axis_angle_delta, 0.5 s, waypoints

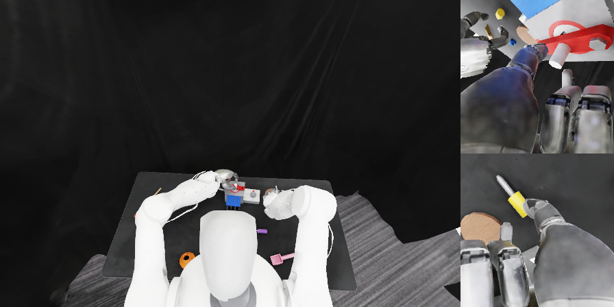R 501 -239 48, 0 -32 -95, -100 0 0, 30, tips -34 -74 201, -33 -112 199, -19 -75 100, -1 -79 94, 18 -86 82. L 594 -31 121, -2 -50 -87, 100 -3 0, 35, tips -45 74 198, -45 118 198, -27 76 99, -7 78 93, 13 87 85. Camera -89 -5 1209, 64 0 -77, 1 -100 0

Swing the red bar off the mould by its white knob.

right position: -0.1 0.0 0.0; rotation: -0.52 0.83 -0.19 0.5; gripper: 3.2; thumb: 0.0 -0.1 0.0; index: 0.0 0.1 0.0
left position: 0.0 -0.2 -1.0; rotation: 0.63 -0.77 -0.02 0.6; gripper: 1.6; thumb: 0.4 0.9 -0.3; index: 0.4 -1.1 -0.4
